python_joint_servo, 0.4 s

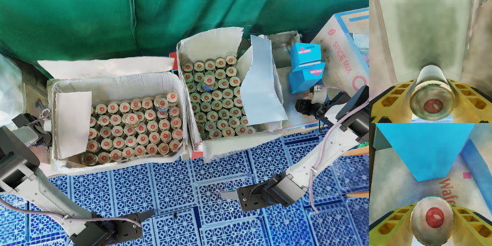R joints -56 145 70 18 -27 -33, 335 -626 62, 66 -15 -74, -24 -97 -2, 47. L joints 30 144 83 -17 10 32, 411 478 54, 27 -4 -96, -6 -100 2, 48. Camera 52 10 992, 31 -7 -95, -22 -98 0
right.servo_j([-0.974, 2.529, 1.218, 0.320, -0.474, -0.582])
right.gripper.move(0.047)
left.servo_j([0.518, 2.509, 1.452, -0.296, 0.171, 0.553])
left.gripper.move(0.048)

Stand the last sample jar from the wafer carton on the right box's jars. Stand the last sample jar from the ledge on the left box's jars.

right.servo_j([-0.978, 2.270, 1.176, 0.117, -0.476, -0.585])
right.gripper.move(0.002)
left.servo_j([0.520, 2.304, 1.466, -0.494, 0.171, 0.557])
left.gripper.move(0.005)
